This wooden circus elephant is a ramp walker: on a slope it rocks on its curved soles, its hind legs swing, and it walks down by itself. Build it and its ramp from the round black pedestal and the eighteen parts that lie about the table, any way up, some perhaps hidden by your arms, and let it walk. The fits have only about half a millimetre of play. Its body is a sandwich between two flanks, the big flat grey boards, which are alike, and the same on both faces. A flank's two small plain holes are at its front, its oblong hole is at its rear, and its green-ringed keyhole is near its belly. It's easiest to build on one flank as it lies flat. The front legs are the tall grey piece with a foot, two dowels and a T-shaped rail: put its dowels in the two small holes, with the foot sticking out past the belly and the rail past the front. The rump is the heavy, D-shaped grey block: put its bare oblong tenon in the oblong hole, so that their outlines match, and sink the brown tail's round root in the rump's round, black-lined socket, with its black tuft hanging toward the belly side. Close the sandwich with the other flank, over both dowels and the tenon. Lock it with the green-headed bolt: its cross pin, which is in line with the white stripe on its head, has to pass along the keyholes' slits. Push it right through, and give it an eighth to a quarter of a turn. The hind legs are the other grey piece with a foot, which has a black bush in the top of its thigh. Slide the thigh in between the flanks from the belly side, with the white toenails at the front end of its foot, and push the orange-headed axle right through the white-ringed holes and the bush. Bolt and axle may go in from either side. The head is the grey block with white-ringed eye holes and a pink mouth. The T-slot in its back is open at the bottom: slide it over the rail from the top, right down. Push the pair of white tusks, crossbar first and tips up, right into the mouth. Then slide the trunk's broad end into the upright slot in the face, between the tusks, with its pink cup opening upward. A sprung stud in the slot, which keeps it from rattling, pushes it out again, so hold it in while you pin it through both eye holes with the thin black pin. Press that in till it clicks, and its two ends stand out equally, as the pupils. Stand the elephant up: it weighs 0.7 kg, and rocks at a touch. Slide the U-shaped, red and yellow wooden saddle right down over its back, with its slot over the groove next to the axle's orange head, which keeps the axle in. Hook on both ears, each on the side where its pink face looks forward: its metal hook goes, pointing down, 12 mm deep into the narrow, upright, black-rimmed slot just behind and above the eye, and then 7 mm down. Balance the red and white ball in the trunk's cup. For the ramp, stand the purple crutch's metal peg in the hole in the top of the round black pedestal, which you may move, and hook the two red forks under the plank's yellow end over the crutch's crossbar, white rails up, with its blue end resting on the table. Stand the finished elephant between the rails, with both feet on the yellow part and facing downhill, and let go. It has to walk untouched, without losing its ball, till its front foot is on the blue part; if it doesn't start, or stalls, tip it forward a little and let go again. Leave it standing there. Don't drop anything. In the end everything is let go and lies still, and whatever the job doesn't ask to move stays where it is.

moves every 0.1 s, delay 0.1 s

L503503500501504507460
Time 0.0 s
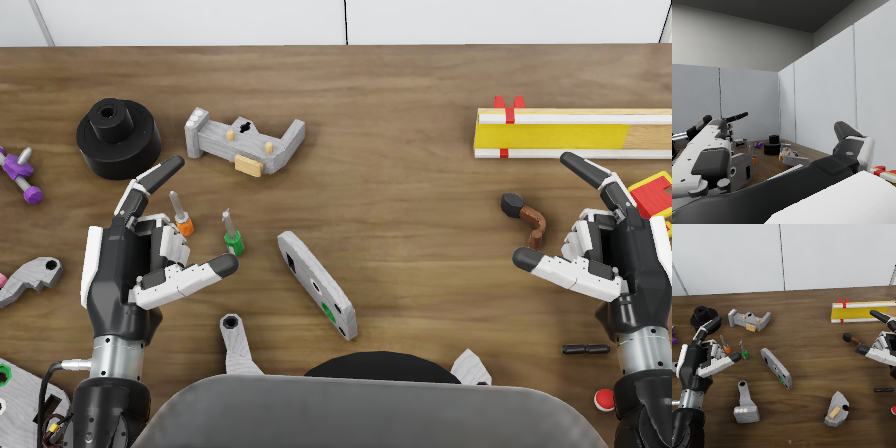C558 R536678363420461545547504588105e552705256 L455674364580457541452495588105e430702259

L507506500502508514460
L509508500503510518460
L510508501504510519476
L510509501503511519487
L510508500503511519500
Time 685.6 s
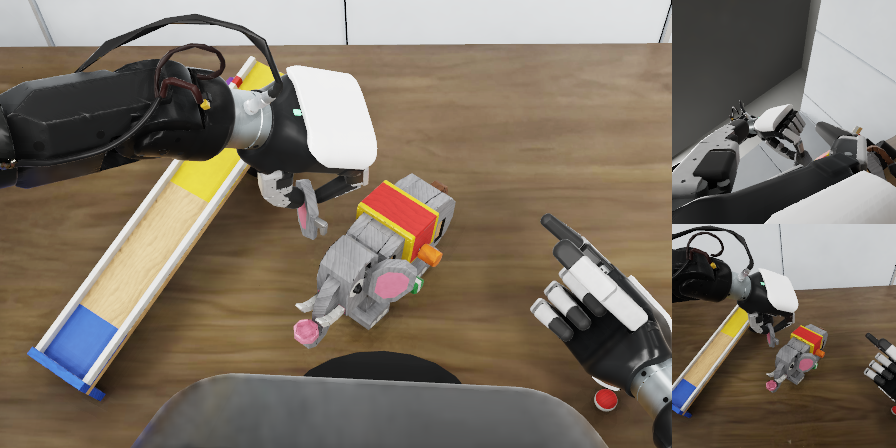C558 R537674352440441555504566575068e597687257 L480677367483599501594516529008e410609327

L500510500
L499509501
L499506501
L501503500
L503501499
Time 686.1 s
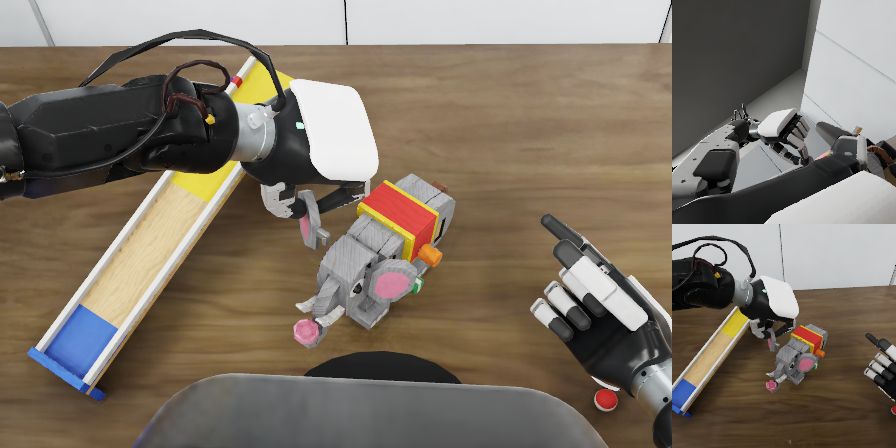C558 R537674352440441555504566575068e597687257 L480681367483599501594516529008e410611328

L503501499
hold
hold
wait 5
L501500498497501499497
L503501496495503499497
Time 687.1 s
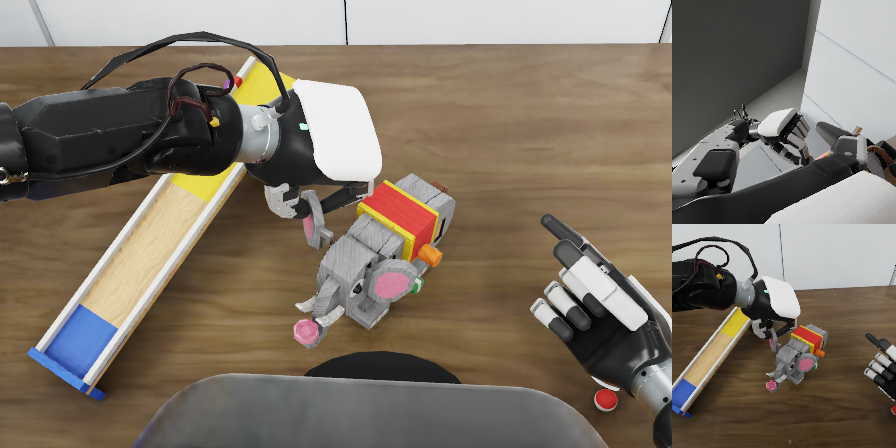C558 R537674352440441555504566575068e597687257 L481681367483599501594516529008e411611328

L503501497496502499497
L502500499
hold
hold
hold
hold
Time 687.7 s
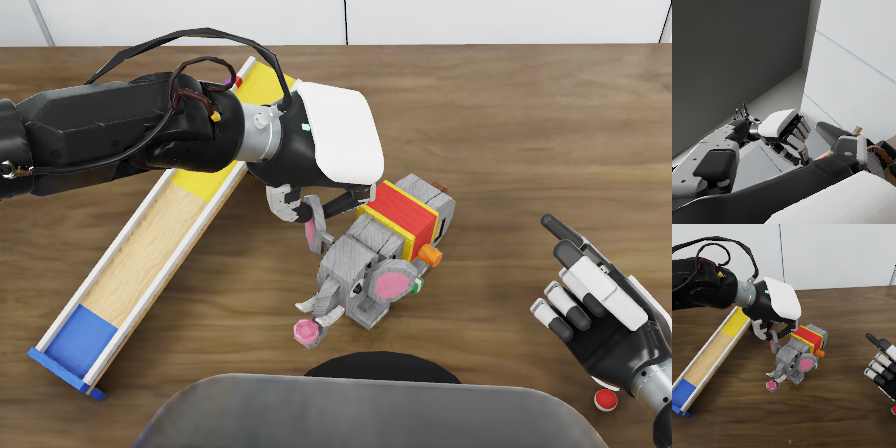C558 R537674352440441555504566575068e597687257 L482681366483599498595517527008e411611328

hold
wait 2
L501500499
L502501498501500499497
L504501497
L505500496
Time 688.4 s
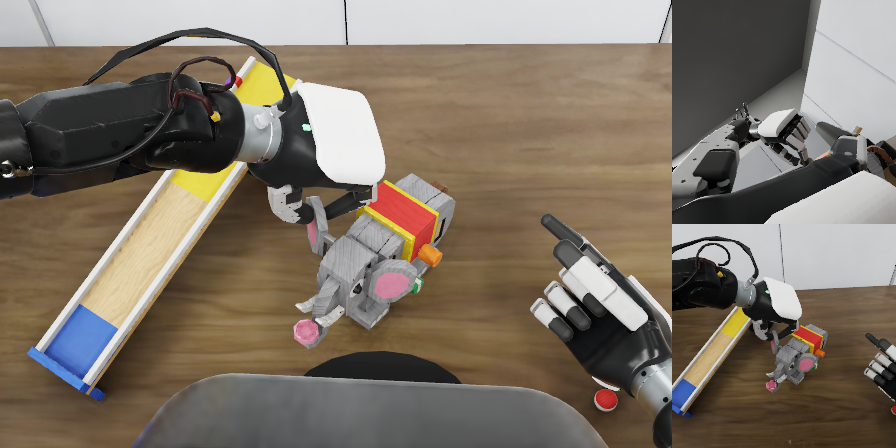C558 R537674352440441555504566575068e597687257 L482681365484599498595516527008e411611328

L503499498
L502500499
hold
hold
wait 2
L502500498500499501497
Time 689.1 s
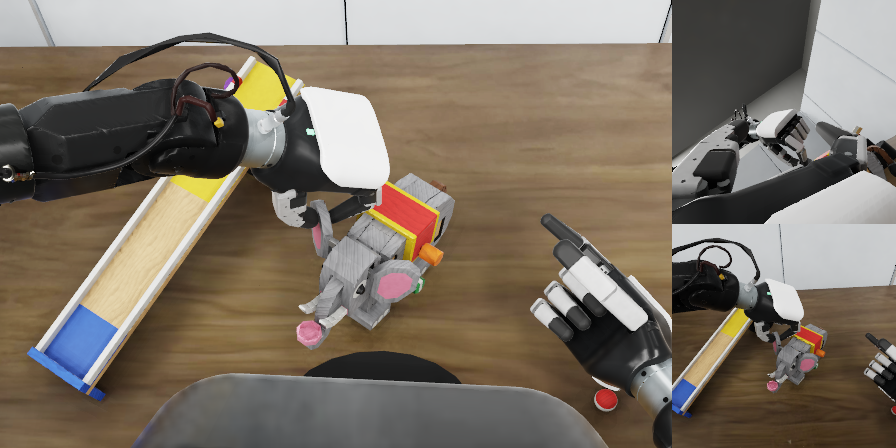C558 R537674352440441555504566575068e597687257 L483681364485599498595515527008e412612328

L503501497499497502497
L502501497499498502497
hold
hold
hold
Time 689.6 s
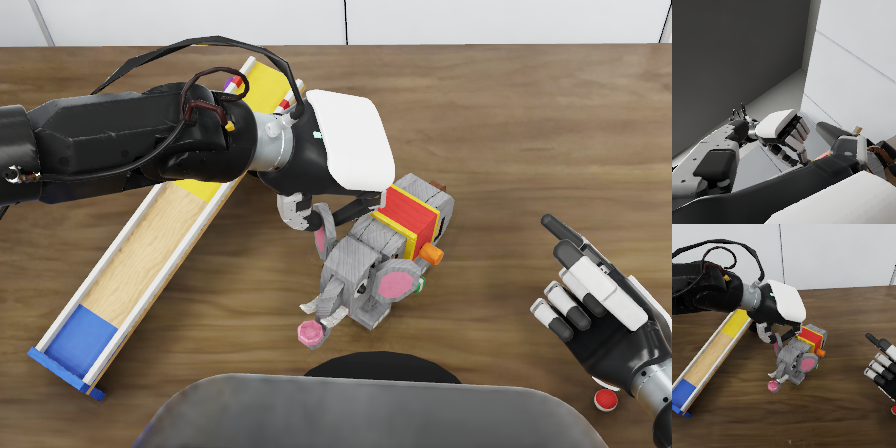C558 R537674352440441555504566575068e597687257 L484682364483599497594517529008e413611329

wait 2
L500500500498499502497
L501500500496499503497
L502500500499500500497
L501500500503500498497
L501500499504500497497
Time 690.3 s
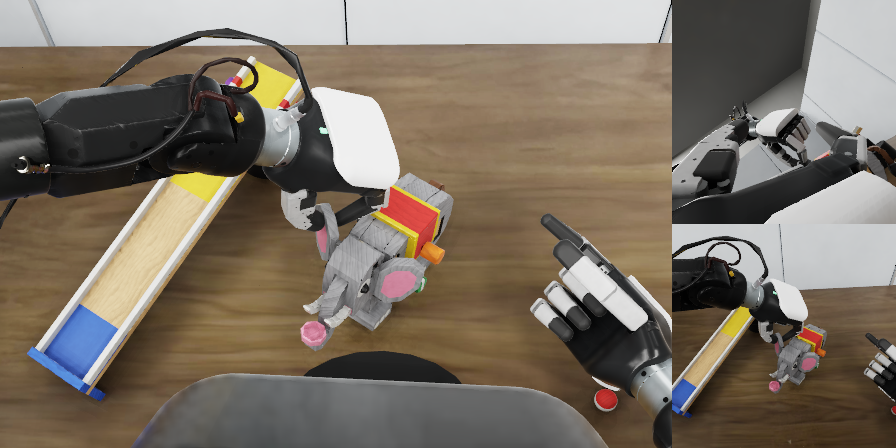C558 R537674352440441555504566575068e597687257 L485681363482598496594518529008e414611329

L500500498504500497497
L501500498501500499497
L501501498497500502497
L501500500497500502497
hold
